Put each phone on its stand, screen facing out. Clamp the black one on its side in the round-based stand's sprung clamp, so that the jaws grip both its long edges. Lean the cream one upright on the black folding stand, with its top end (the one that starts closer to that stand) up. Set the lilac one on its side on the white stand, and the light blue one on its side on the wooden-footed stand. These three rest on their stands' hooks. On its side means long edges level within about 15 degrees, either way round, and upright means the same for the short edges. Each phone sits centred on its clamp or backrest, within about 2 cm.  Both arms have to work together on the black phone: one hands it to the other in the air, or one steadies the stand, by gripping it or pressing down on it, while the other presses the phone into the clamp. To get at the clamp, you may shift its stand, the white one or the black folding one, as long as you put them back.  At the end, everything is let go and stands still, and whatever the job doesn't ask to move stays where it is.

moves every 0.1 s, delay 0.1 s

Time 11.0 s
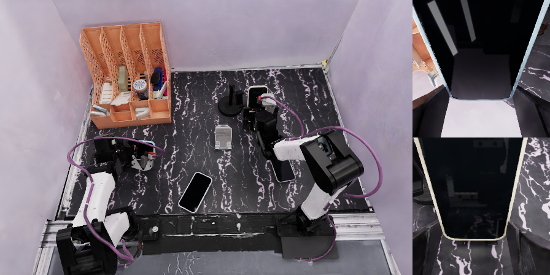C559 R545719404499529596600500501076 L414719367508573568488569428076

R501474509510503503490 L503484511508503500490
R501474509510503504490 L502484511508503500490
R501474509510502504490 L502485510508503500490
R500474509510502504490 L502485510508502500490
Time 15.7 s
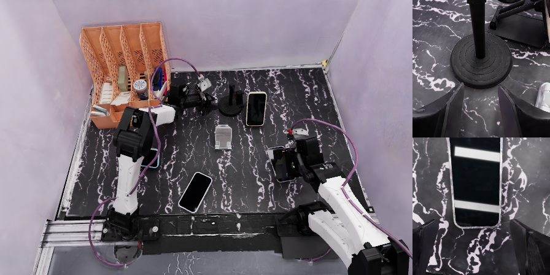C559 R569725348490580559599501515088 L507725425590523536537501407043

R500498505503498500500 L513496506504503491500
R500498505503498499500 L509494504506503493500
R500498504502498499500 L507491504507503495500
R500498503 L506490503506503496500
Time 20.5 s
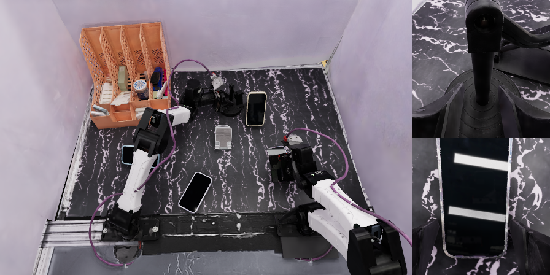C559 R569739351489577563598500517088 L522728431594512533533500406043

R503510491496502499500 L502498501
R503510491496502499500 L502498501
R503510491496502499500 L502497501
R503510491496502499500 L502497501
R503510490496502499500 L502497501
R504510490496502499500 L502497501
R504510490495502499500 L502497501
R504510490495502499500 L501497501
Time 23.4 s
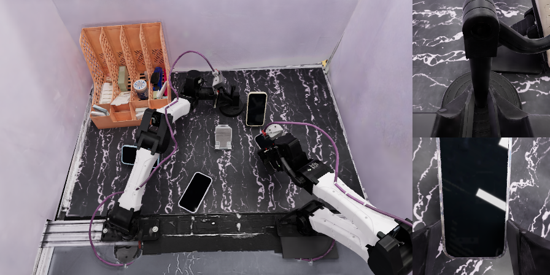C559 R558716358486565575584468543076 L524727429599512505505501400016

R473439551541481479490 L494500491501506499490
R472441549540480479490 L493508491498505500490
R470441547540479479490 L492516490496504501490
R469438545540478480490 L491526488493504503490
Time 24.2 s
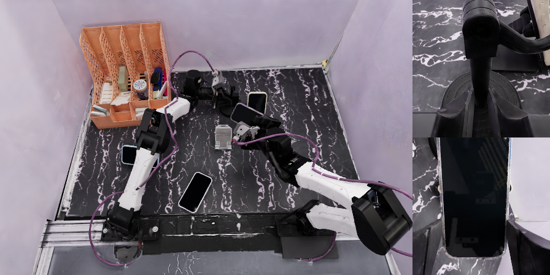C559 R541700383465529589535416541076 L524727429599512503503501400016

R460422538543473483490 L486565479481502508490
R459418537544472485490 L486565479481502508490
R459418533544472487490 L486564480481502508490
R467438521537479492490 L486564480481502508490
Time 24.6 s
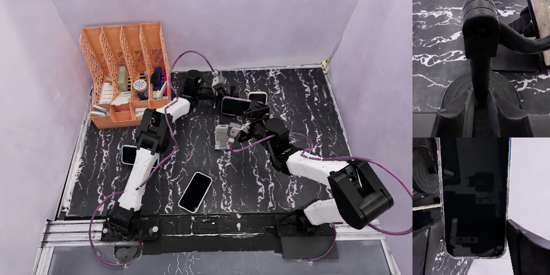C559 R532694394447517583508404525076 L524727429599512503503501400016

R475460510529485496490 L487564479481502508490
R483474501522490500490 L486564479482502508490
R490480499517494503490 L486564479482502508490
R495477497514497504490 L487564479482502508490
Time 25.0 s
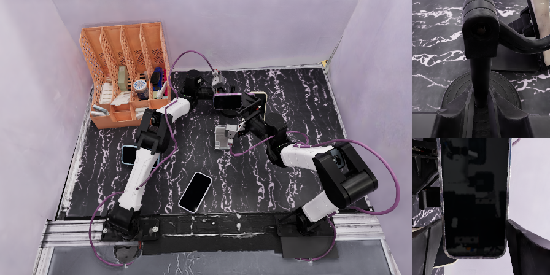C559 R526692399436508576498400509076 L524727429599512503503501400016

R497474498512498505490 L487564479482502508490
R498471498512499505490 L487564479482502508490
R498471499511499505490 L486564479482502508490
R499475499510499504490 L487564479482502508490
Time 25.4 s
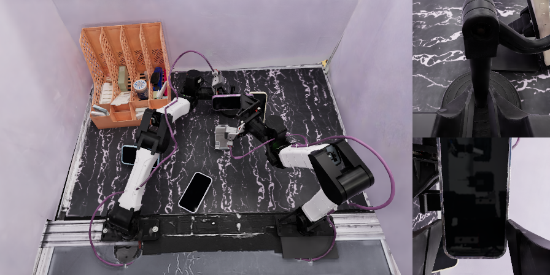C559 R525692399435505576498400505076 L524727429599512503503501400016

R499477499508499504490 L487564479482502508490
R499478499508499504490 L487564479482502508490
R499478499508500504490 L486564479482502508490
R499478499508500504490 L487564479482502508490
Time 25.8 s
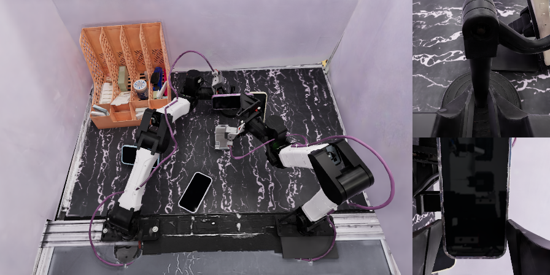C559 R525692399434504575498400504076 L524727429599512503503501400016

R500478499508500504490 L486564479482502508490
R500479499507500504490 L486564479482502508490
R499479499507500504490 L487564479482502508490
R499479499507500504490 L486564479482502508490
R500479499507500504490 L486564479482502508490
R500479499507500504490 L487564479482502508490
R499479499507500504490 L486564479482502508490
R500479499507500504490 L486564479482502508490
R500479499507500504490 L486564479482502508490
R499479499507500504490 L487564479482502508490
R499479499507500504490 L487564479482502508490
R500479499507500504490 L487564479482502508490
R500479499507500504490 L487564479482502508490
R499479499507500504490 L487564479482502508490
R500479499507500504490 L487564479482502508490
R500479499507500504490 L486564479482502508490
R502482507508499504490 L486564479482502508490
R505486514509499505490 L487564479482502508490
R507490521509498506490 L487564479482502508490
R506487524510498507490 L487564479482502508490
R501480519512497507490 L486564479482502508490
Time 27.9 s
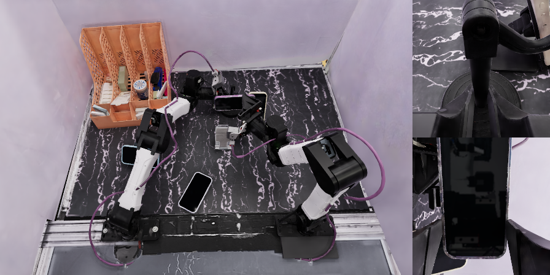C559 R528699403435507575497400507076 L524727429599512503503501400016

R496473513514497508490 L487564479482502508490
R495485507509497506490 L487564479482502508490
R494495503505497505490 L486564479482502508490
R495512500497497502490 L487564479482502508490
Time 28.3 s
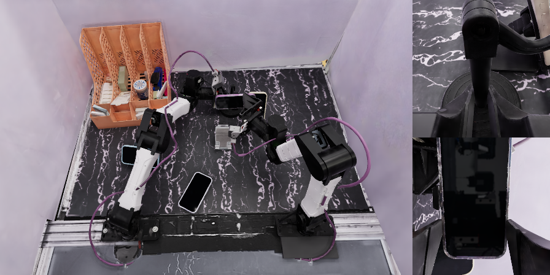C559 R528701406433502575500400503076 L524727429599512503503501400016

R495529498490498500490 L487564479482502508490
R496540495485498499490 L487564479482502508490
R496551492482498498490 L487564479482502508490
R497560490478498497490 L487564479482502508490
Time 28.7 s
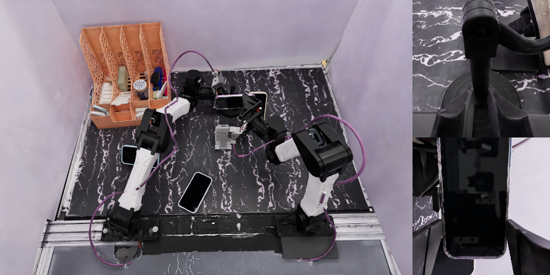C559 R528702406433501574500400502076 L524727429599512503503501400016

R498565487475498497490 L487564479482502508490
R500566485473499496490 L487564479482502508490
R501567483471499495490 L487564479482502508490
R501560485473499496490 L487564479482502508490
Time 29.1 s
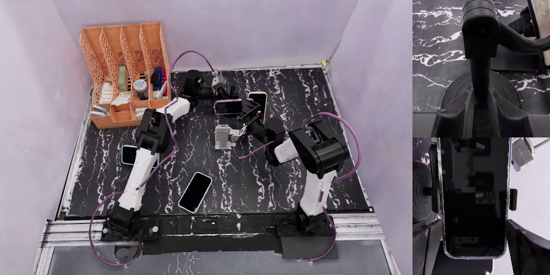C559 R528709406432507573499400509076 L524727429599512503503501400016

R502556486476500496490 L487564479482502508490
R501554485476500496490 L487564479482502508490
R501554485477499496490 L487564480482502508490
R502553486477500496490 L487564480482502508490
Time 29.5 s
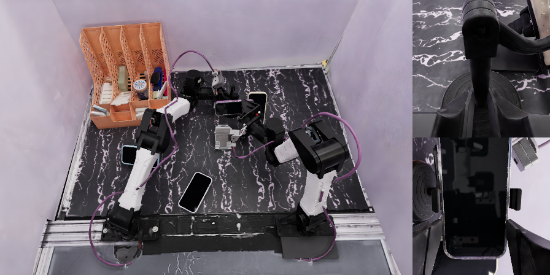C559 R528709405432508573500401511076 L524727429599512503503501400016

R502553486477500496490 L487564480482501508490
R501553485477499496490 L487564480481501508490
R502553486477499495490 L487564480481501508490
R502553486477499495490 L486564480481501508490
R501553485477499495490 L487564480481501508490
R501551486473499495490 L487564480481501508490
R501549487470500495490 L487564480481501508490
R502546488466500495490 L486564480481501508490
R501544488464501496490 L486564480481501508490
R502543487465501496490 L486564480481501508490
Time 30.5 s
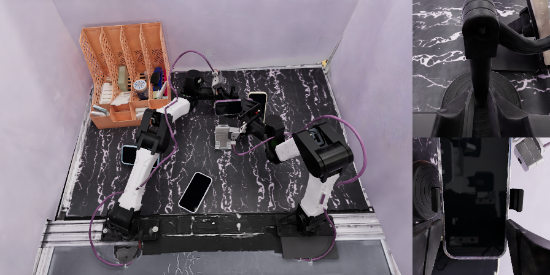C559 R528709406433515572499402518076 L524727429599512503503501400016

R502542486466501497490 L487564480481501508490
R502542486470501497490 L487564480481501508490
R502542486474500497490 L487564480482501508490
R502542485477500497490 L487564479482502508490
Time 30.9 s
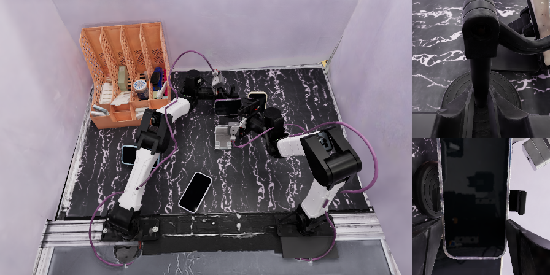C559 R528709406433524570498405530076 L524727429599512503503500400016

R502541486479500498490 L487564479482502508490
R502541486479500498490 L487564479482502508490
R502540486479500498490 L487564479482502508490
R502540486479501498490 L487564479482502508490
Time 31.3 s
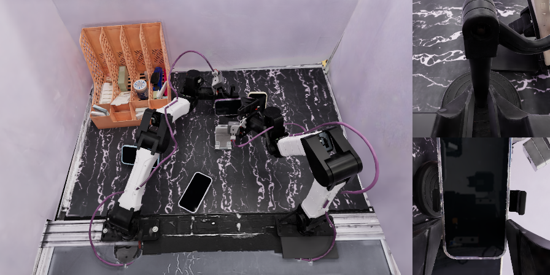C559 R528709407433525570497405531076 L524727429599512503503500400016

R502540486479501498490 L487564479482502508490
R501526491484501499490 L488557480484502507490
R500511496490501499490 L488551482486503506490
R500500500494501500490 L489546483488503506490
R499490504497501501490 L490541484489503505490
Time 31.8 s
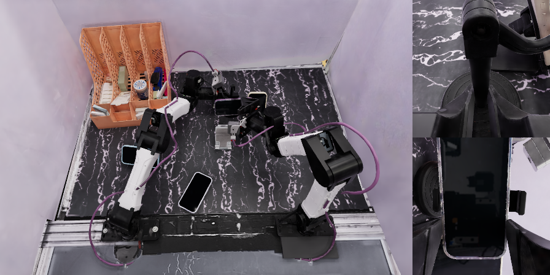C559 R528709406433525570497405532076 L524727429599512503503500400016

R499491504 L490541484489503505490
R499491504 L490541484489503505490
R500493504498501501514 L490541484489503505490
R501494503498501501513 L490541484489503505490
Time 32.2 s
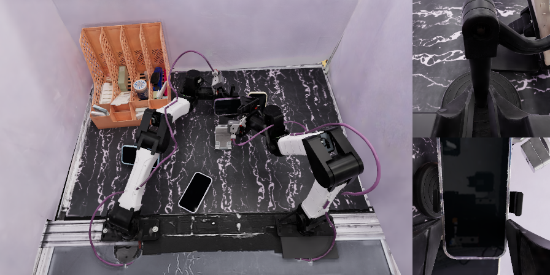C559 R527708407433526569497405532076 L524727429599512503503500400016

R501495503498501501513 L490541484489503505490
R500496502 L490541484489503505490
R499495502 L490541484489503505490
R499494502 L490541484489503505490
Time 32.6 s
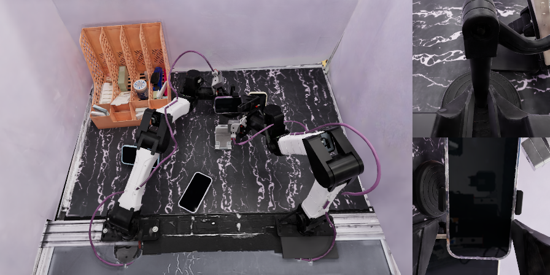C559 R528708407433526569497405532088 L524727429599512503503500400016

R499495502 L490541484489503505490
R500493488497501501500 L491528487493503503490
R501491474496501500500 L493516489496504502490
R505491460494506505500 L494507491499504500490
R510492452491511511500 L495498494502505499490
R512501460487518519500 L495499494501504500490
R516509473484524525500 L495499493501504500490
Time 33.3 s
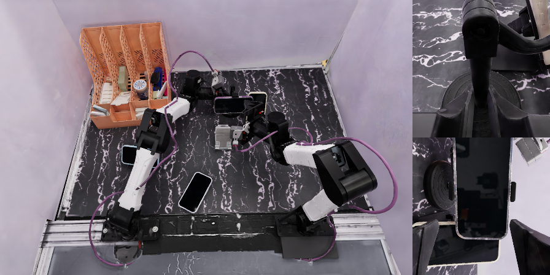C559 R530706396435526571501407536088 L524727429599511502502501400016

R521513484482529529493 L495500494500504500490
R523512487483531532493 L495500494500504500490
R522506490485533534487 L495500495500501500490
R521501492487533536492 L496500495500498500490
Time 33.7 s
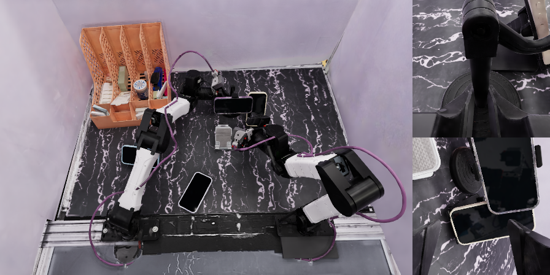C559 R535714389447529580529418549081 L524727428599511502502502400016

R518500496487534536487 L496500496500495500490
R518502498487534536492 L497500497499493500490
R516505501486534536487 L498501498498492501490
R515508503486534536492 L499501499497491501490
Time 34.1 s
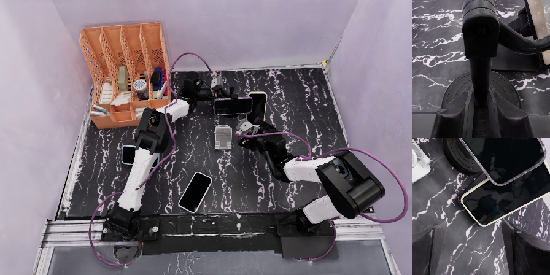C559 R540716388465528589564437545067 L523727428599510506505504400016

R513510507485533535487 L500501499497491501490
R509511511485533535491 L500501500498490501490
R507514512484533534487 L501501499498493501490
R508516512483533533492 L502501498499495501490
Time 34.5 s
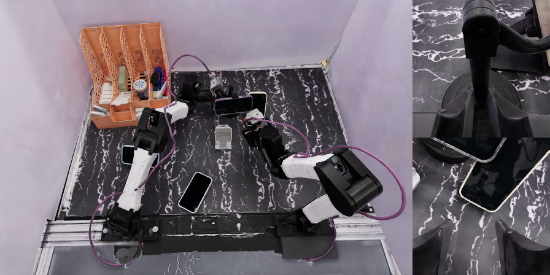C559 R543720389482533593590466529052 L522727429599510512512503401016

R509524513484529529494 L502501497499497501490
R508531514486526524500 L502500497
R509535513490519516500 L503500497
R505532511495513510500 L503500497
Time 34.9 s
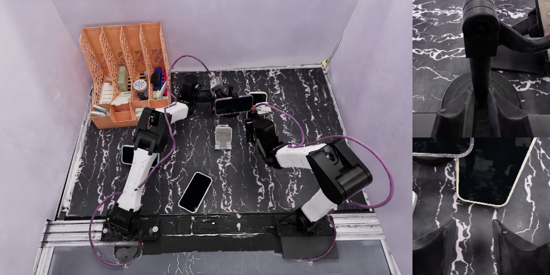C559 R544727393495544590599493509045 L522727429599510514514502401016

R502514509499508507500 L503500497
R500497510504506506500 L503500497
R499487510506505505500 L502500497
R498486510506504504500 L502500497
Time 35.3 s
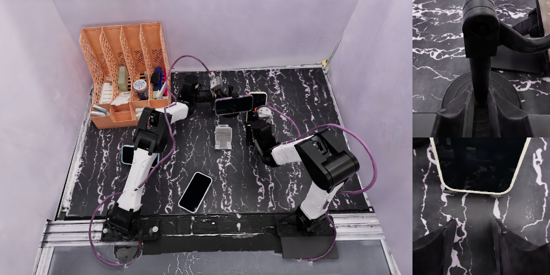C559 R545736393498550586600497504045 L522727429598510515515502401016

R499488508505504503500 L503500496
R500489507504504503500 L503500496
R500490507504504503500 L503500496
R500490507503504503500 L503500496
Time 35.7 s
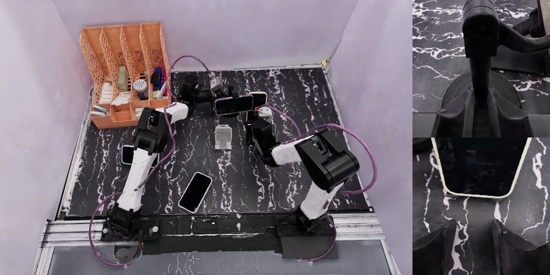C559 R545736394498549587600498504045 L522727429598510515515502401016

R500490507503504503500 L503500496
R500490507503504503500 L503500496
R500490507503504502500 L503500496
R500490507503504502500 L503500496
R500491506503504502500 L503500496
R501493505503503501500 L503500496
R501493504502503501500 L503500496
